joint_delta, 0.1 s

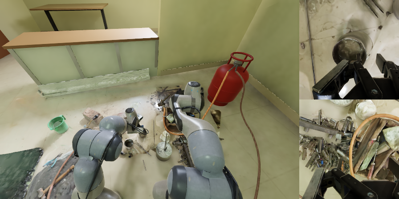R joints 0 -20 -16 -125 -9 108 56, 440 -370 364, 4 -5 -100, 94 35 2, 88. L joints -21 17 2 -129 -13 148 -9, 514 13 65, 0 -12 -99, 0 99 -12, 36. Camera -85 -66 1115, 70 -4 -71, -7 -100 -1

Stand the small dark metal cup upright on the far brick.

L501528496508493519508501
